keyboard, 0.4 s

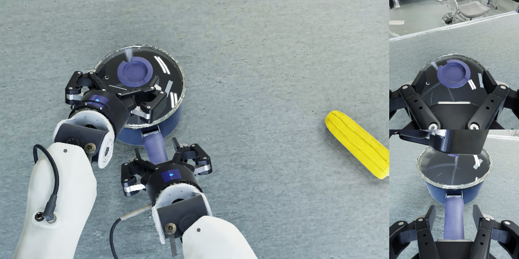R -63 876 415, -24 58 78, 96 1 29, 62. L -105 812 523, 24 46 85, 96 0 -27, 88. Camera 974, 0 89 46, 100 0 0

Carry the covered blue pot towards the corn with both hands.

R> a4 f22 w12 L> d4 f18 w15
